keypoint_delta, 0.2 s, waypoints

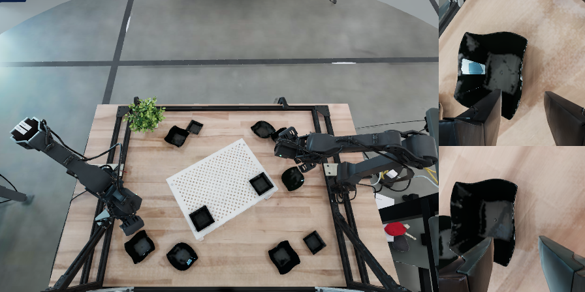R 293 855 394, 4 84 54, 54 44 -72, 33. L -318 854 84, 7 83 -55, -67 44 59, 33. Camera 930, 0 91 43, 100 1 0

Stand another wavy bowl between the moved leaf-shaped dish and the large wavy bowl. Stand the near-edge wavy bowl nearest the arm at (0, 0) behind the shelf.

R499500500498499504503503498 L500500500497502503503498498
